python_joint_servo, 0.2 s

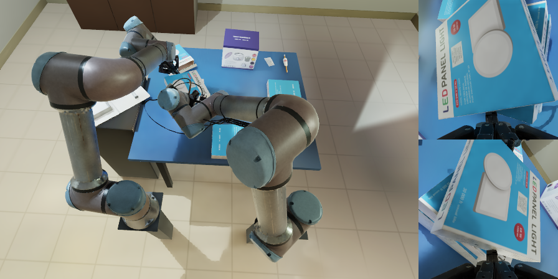R joints 132 -66 106 -152 -123 172, 485 119 142, 59 -20 -78, 52 -65 56, 0. L joints 84 -58 85 -116 -125 -18, 668 214 144, -6 -56 -83, -24 81 -54, 0. Camera -189 28 986, 49 1 -87, 5 -100 2
right.servo_j([2.306, -1.152, 1.857, -2.648, -2.148, 2.997])
right.gripper.move(0.000)
left.servo_j([1.465, -1.015, 1.484, -2.033, -2.173, -0.318])
left.gripper.move(0.000)

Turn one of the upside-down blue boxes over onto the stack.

right.servo_j([2.350, -1.112, 1.763, -2.485, -2.213, 3.215])
left.servo_j([1.441, -0.961, 1.370, -1.882, -2.166, -0.158])
